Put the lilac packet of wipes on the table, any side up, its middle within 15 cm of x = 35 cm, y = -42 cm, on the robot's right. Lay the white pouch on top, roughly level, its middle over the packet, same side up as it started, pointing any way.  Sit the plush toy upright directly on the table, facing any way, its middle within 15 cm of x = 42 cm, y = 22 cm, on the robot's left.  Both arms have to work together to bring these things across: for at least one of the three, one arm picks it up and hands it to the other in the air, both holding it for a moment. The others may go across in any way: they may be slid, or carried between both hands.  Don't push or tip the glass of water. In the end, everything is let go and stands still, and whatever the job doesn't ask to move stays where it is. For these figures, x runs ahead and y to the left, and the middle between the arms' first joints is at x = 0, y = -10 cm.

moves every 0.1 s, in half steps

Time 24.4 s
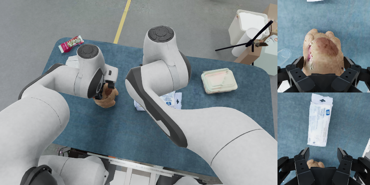C569 R515678327500600499506499400059e560584221 L455707335495600501491500400085e441584233

L500504500
hold
hold
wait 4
L500474500
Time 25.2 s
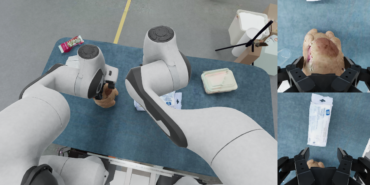C569 R515678327500600499505499400059e560584221 L455707335495600501491501400085e441584233

L500446500
L500420500498496498500
L502416498495490497500
L502452498497492496500
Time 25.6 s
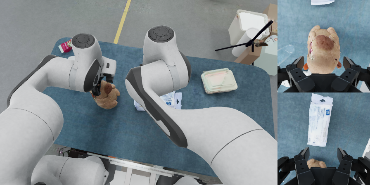C569 R515678327500600499505499400059e559584221 L455693336495600500495500400085e440585226

R483524505 L492466501495488495477
R467548508 L485468505495480493477
R454566515 L479454510492476491481
R456562516 L471468520492478491490
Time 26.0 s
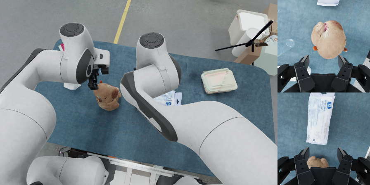C569 R508688328500600499505499400059e557585227 L451686337500600496509496401063e440585227

R460554516 L460492524490480492500
R458556516 L449502532492478491500
R472538513 L471496520495486495500
R474538513 L473490517495486495500
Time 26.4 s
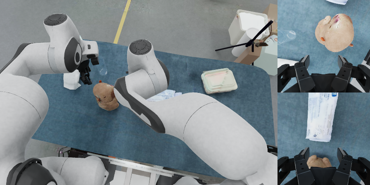C569 R501698331500600499505499400059e553587236 L443686342505600492523491403062e440584234

R468542512 L463494521495482495500
R454562515 L445498533492478491500
R470544514 L468498522495488493500
R474534515 L475494519495488495500
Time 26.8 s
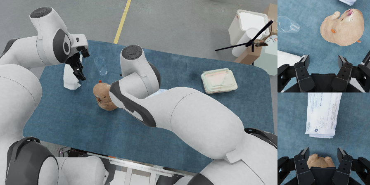C569 R494707332500600499505499400059e549590243 L434687347510599490535487407062e439584242

R470538512 L468492522495482495500
R454562515 L447494530492478491500
R470546514 L466496523495486493500
R492512510 L470494522495486493500
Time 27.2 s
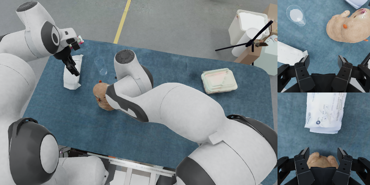C569 R488716334500600499505499400059e546594250 L425687352515598488546482413062e437585249

R502492502 L460494526495478493500
R500496500 L445496533494478491500
L447496534492478491500
L454492535492476491500
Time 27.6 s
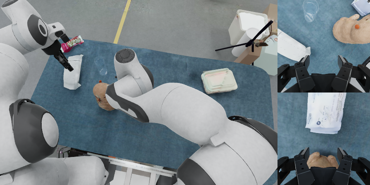C569 R488715334500600499505499400059e546593249 L415687358522597487560476424062e435586258

L451490532494478491500
L449498532494478491500
L451502534492476489500
L455502533492480491500
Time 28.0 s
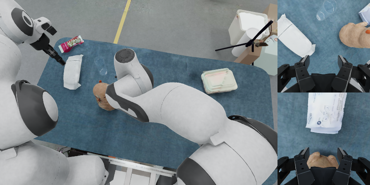C569 R488715334500600499505499400059e546593250 L403688365530594487571468437062e431590269

L455512531492478491500
L459518530494474491500
L464518525494480491500
L466528523494480491500
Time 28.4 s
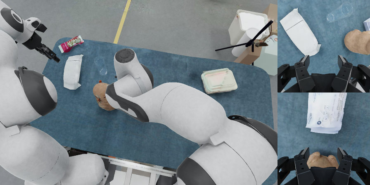C569 R488715335500600499505499400059e546593250 L394693370537592488579462452062e426596279

L472534526494476491500
L470538522495478493500
L468542522495480493500
L470538526495476493500
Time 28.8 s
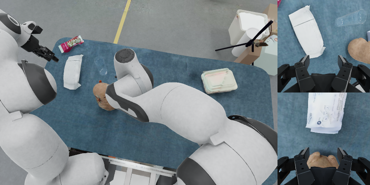C569 R488715335500600499505499400059e546593250 L388702374543590491584456468062e422602287

L472538524494478491500
L468542522494478491500
L472538526494478491500
L472536524497480493500
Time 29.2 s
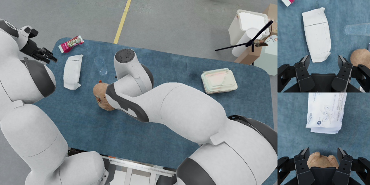C569 R488715335500600499505499400059e546593250 L381713378550587495585450485062e416610294

L485520515497490494500
L490508514499492496500
L492508514497490496500
L486518513497488496500
